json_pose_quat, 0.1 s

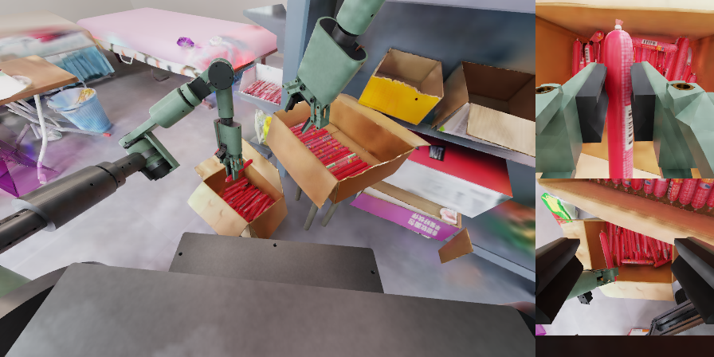R 515 -34 608, 28 24 -93, -67 -64 -37, 58. L 524 173 355, -27 1 -96, 52 84 -14, 14. Base. Head 5 52. Camera 108 5 876, 61 6 -79, 9 -100 0
{"right": {"position": [0.515, -0.034, 0.608], "rotation": [0.170, -0.902, 0.389, -0.084], "gripper": 0.058}, "left": {"position": [0.524, 0.173, 0.355], "rotation": [0.131, -0.279, -0.951, 0.036], "gripper": 0.014}, "base": [0.000, 0.000, 0.000], "head": [0.087, 0.906]}

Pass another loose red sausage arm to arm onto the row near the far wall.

{"right": {"position": [0.516, 0.007, 0.603], "rotation": [0.232, -0.900, 0.357, -0.093]}, "left": {"position": [0.515, 0.161, 0.408], "rotation": [0.146, -0.299, -0.937, 0.107], "gripper": 0.000}, "head": [0.085, 0.904]}
